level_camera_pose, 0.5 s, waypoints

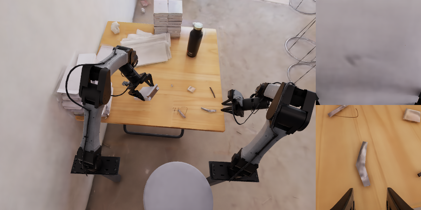R 341 814 436, -77 60 20, 25 0 97, 35. L -50 777 497, 61 69 -40, 54 1 84, 87. Camera 867, 0 88 48, 100 0 0
R585704359423560520525500597035 L487694374561569460554501584087

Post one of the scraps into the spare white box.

R577715358420558518523502597034 L487694374561569460554502584084
